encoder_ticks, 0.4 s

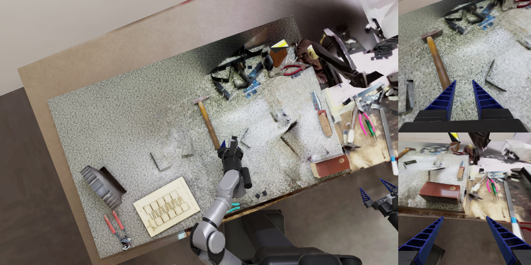R joints 39 -65 -59 -123 -105 57 -115, 339 -424 126, 75 29 -59, 38 -92 3, 103. L joints 61 149 60 -98 71 36 25, 573 241 67, 67 -2 -74, -10 -99 -6, 42. Camera 568 389 1479, 4 0 -100, -4 -100 0
2491,1303,1382,650,854,2702,742,103,2745,3745,2735,928,2857,2461,2329,42

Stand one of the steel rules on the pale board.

2491,1303,1382,650,854,2702,742,103,2765,3780,2783,1060,3181,2451,2759,42
